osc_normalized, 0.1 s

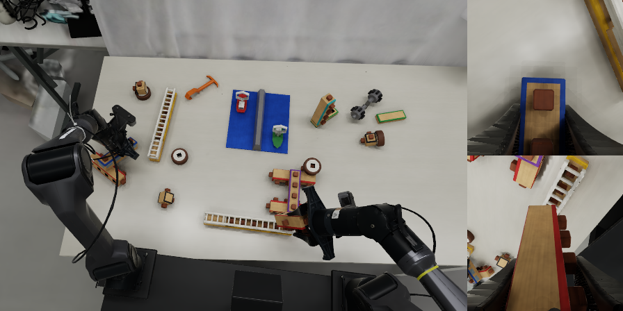R 136 -112 180, 8 52 -85, -87 -38 -32, 43. L 346 397 31, 18 -10 -98, -51 -86 -1, 31. Camera -38 35 950, 39 3 -92, 11 -99 2

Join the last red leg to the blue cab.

[0.000, 0.000, 0.000, 0.000, 0.000, 0.000, 1.00, 0.007, -0.009, 0.090, -0.003, -0.001, 0.004, 1.00]
